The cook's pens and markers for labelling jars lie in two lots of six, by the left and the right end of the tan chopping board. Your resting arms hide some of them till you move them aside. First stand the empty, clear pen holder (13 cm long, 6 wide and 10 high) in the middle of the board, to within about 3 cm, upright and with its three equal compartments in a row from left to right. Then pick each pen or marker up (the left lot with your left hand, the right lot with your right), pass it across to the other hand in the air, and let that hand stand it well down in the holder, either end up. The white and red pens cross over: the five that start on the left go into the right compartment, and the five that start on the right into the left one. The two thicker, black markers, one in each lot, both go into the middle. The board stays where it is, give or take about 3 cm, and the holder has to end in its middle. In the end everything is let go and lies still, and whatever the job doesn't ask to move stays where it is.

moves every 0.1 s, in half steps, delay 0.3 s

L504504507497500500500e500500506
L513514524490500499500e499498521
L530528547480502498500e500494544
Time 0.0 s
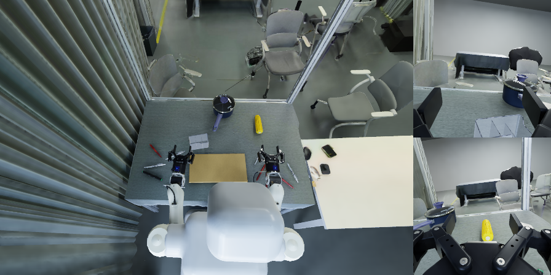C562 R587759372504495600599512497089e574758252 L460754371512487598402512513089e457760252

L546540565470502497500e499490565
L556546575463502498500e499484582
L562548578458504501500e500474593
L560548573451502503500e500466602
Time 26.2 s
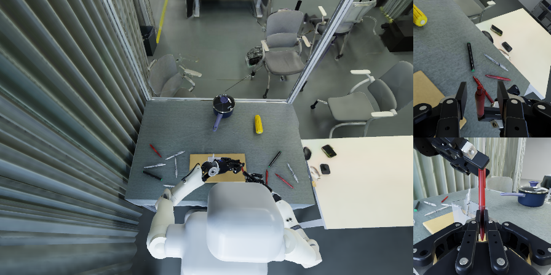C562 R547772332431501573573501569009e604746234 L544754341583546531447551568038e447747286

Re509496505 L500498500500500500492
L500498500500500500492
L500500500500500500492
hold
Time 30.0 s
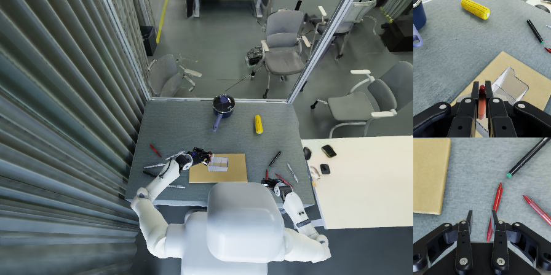C562 R586798330488585551599509508033e612741240 L501766360566559546437510577009e421737284

R509516505486508495500 L500522500
R507516504484510493500 L500520500
R504514504486508495500 L500518500
R502510504490506496500 L500514500
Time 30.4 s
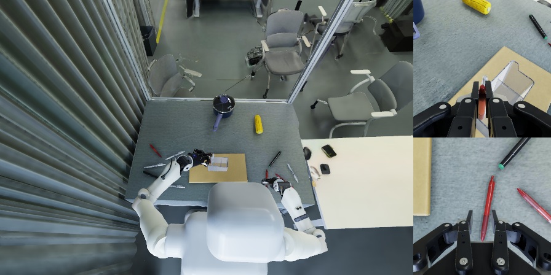C562 R589803329494591540600506500033e611742244 L501770360566559546437510577009e422738284

R501510501491506497500 L500514500
R499512501491506497500 L501516501
R500514500490506496500 L501516501
R499508501493504499500 L500510500
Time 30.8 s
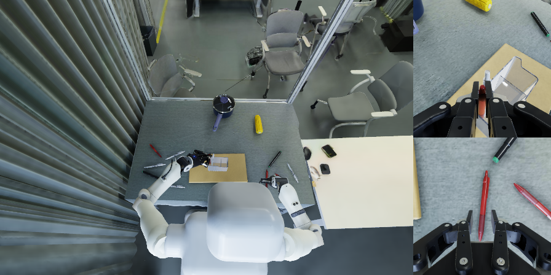C562 R590806329500595531600502494033e609743250 L501773361566559546437510577009e422739283

L501504499
hold
hold
hold
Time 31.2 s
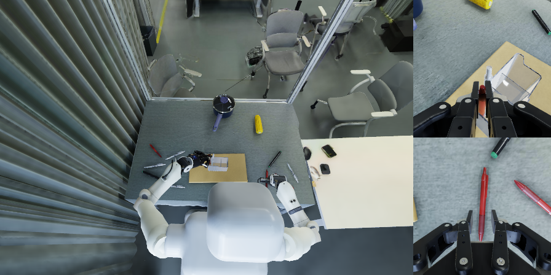C562 R590808329502597526600500491033e607744252 L501776361566559546437510577009e423739283

R500510500500504500500 L500502500500500500515
R503520500500510500500 L500502500500500500515
R503522500500508500500 L496486496500500500511
R501522499500506500500 L490470493
R501516499500504500481 L487456493
R501510499499500499481 L487450493499500499500
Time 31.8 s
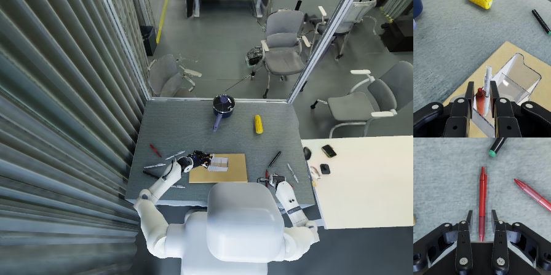C562 R590810329503597526599500487033e606745253 L501776360566559546437510577021e423739283

R501504499501500499473 L500450489496500496500
R500500500501500499483 L510452487496498493500
R500484500500500500492 L525458482494500492516
R500464500500498500492 L533466482494500492516
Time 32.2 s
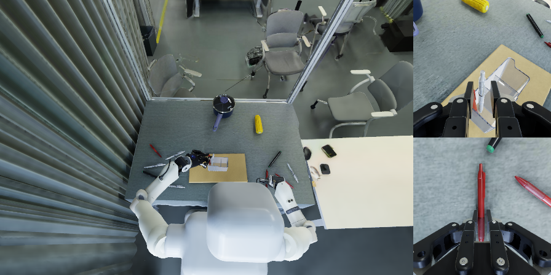C562 R591813329504597525599500485013e605746253 L500768358567559545438512577022e420737283

R497450503513490504492 L543472483495500490510
R490446505526482508492 L545476482494500492500
R482454496529478508492 L546480483493500490500
R471458492526478508492 L549480483493500490500
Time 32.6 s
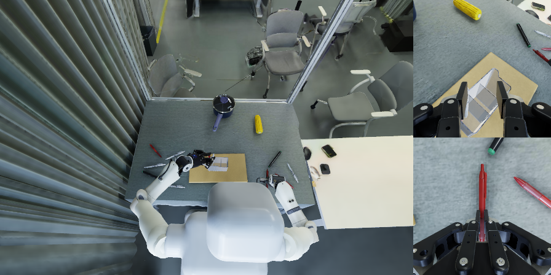C562 R590808329503596527599501487009e606745251 L505761354570557543438519576037e421738283

R463464493526478508492 L549486483494500492500
R460468495526478508492 L550486482494502492500
R456474491526478508492 L550490482494502492500
R455474493526478508492 L552490483494500492500
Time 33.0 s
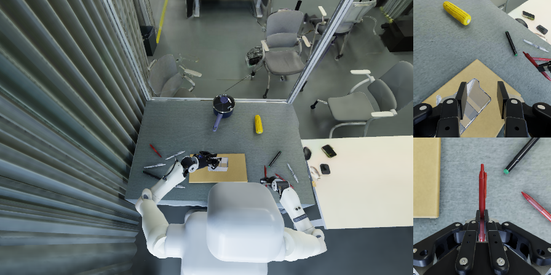C562 R583797330489587548599509506009e610742242 L516757351573555540439528574038e427740285

R452478493526478508492 L552492483493500490500
R452478496527480509492 L550492482493502490500
R450480494526480508492 L549496483493500490500
R448480494526478508492 L551498484493500490500
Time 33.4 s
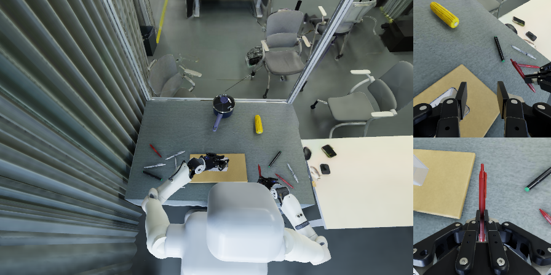C562 R573790330475575562596512524009e611741235 L526755347577552537441535573038e433743286

R449478496526478508492 L546498486493500493500
R450478497526478508492 L543496486493500493500
R452476498527478509492 L538496489493500490500
R453472500527478509492 L532498489493500490500
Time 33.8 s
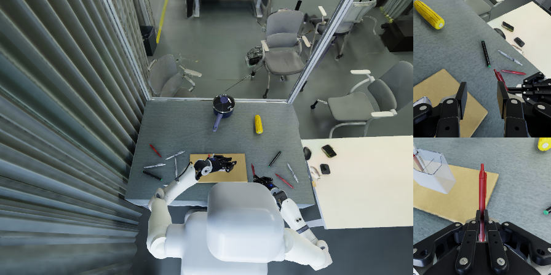C562 R564786330463561570591511539009e611741232 L534755344580549535443542571038e440745286

R456470503526478508492 L525500491493500493500
R459466508526478508492 L522498494494500495500
R478478506514488505492 L514500497
R485480507514488505492 L504500498
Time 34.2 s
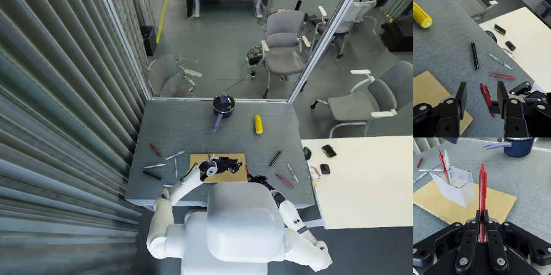C562 R554780330447544573583508555009e611741232 L542754342583546532446549569038e445747286

R482474508520484505492
R486478509516488504492
R490482507507494501492
R493484507
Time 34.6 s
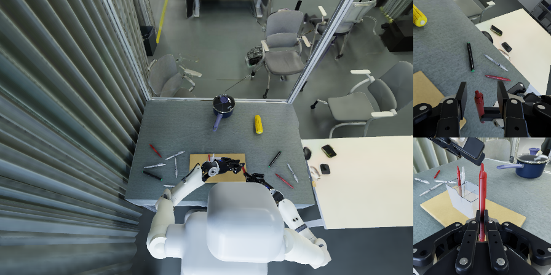C562 R548774332437531572576503565009e611741234 L544754341583545531447551568038e447747285

R495484506
R496486504
R496486504
R496486507
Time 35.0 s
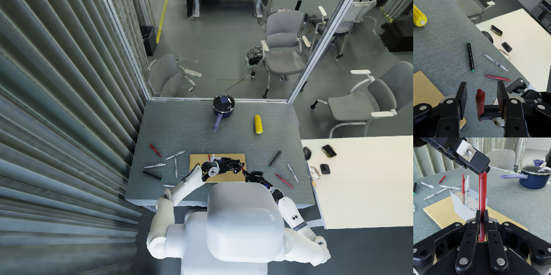C562 R546771333434527570573501568009e611742236 L544754341583545531447551568038e447747285

R496486507
R497488506
R500494503 L500500500500500500463
L500500500500500500463
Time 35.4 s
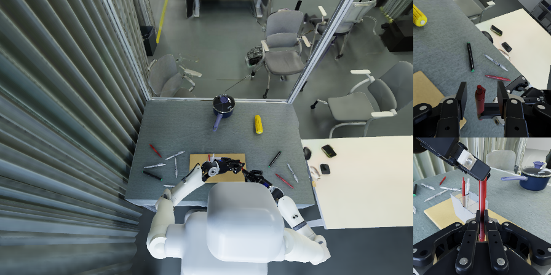C562 R545769334434527570573501568009e611742237 L544754341583545531447551568038e447747285

L500500500500500500476
L501500499500500500492
L500500500500500500492
L500500500500500500492
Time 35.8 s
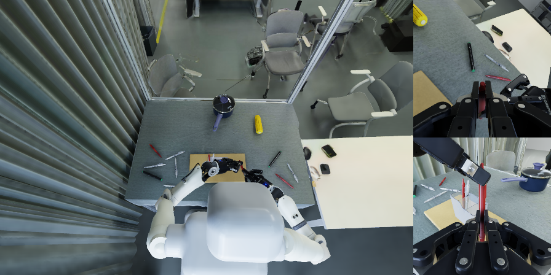C562 R545768334434527570573500568009e611742237 L544754341583546531447551568009e447747285

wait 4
R500498500501500501526
R500498500501500501526
R499502499500500500520
R499504499
hold
hold
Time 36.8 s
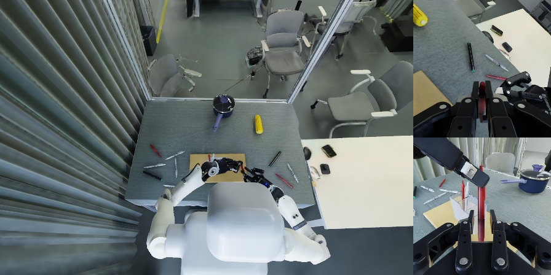C562 R545767335434525571573500568031e611742237 L544754341583546531447551567009e447747285

hold
R511498488496500496500 L489492506503500503492
R523496478493500493500 L475486512506500505492
R545502479490500488500 L460480519509500508492
R557514480485500483500 L451478523509500511492
R563518488485500481500 L450476524510500512492
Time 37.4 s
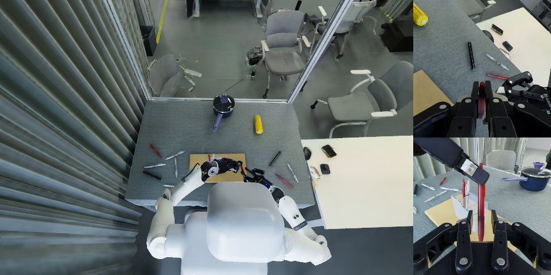C562 R546767333434528570573500569033e612740236 L543754342583546531446550568009e446746286

R562522493485498481500 L453474524512500511492
R564526497484500482500 L453474524512500511492
R564526500484500482500 L451476523509500511492
R562524501487500482500 L450478524509500511492
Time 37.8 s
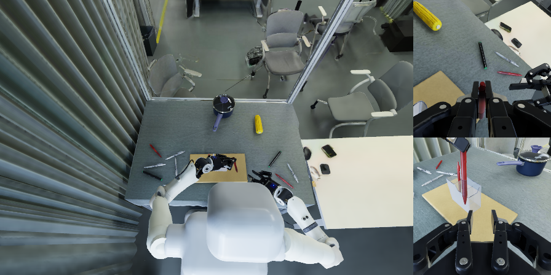C562 R557770330438543566573499569033e619733235 L534750345579551534443541571009e440743289

R562524504487500482500 L450480524512500511492
R562526504484500482500 L448482523512500511492
R562524504484500482500 L448484523512500511492
R561524503487500482500 L447486524510500512492
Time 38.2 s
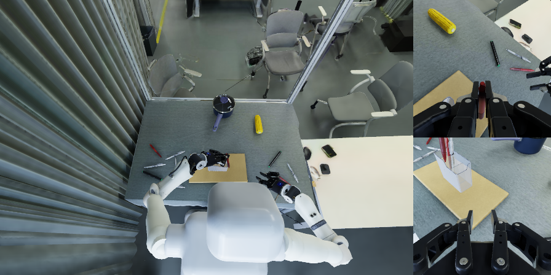C562 R570776329444558560572498569033e625727237 L524746350575555537440532574009e433738291

R561524503487500482500 L447490524509500511492
R561526503484500482500 L447498524510500510492
R561524505485500483500 L447508524510498512492
R561524505487500482500 L458526518509498511492
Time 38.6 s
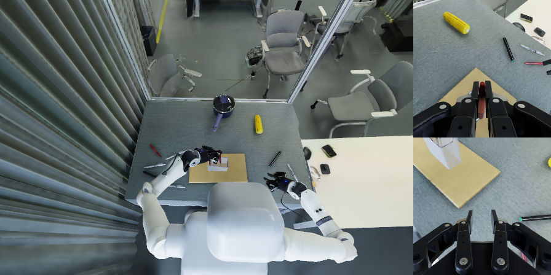C562 R583783329453571552572497570033e627723240 L514743354570558540439521576009e426734292

R561524503487500482500 L471542514506500508492
R560522504485500483500 L486556503
R561524505484500482500e507484534 L494556500
R560524507487500482500e505484535 L499558499
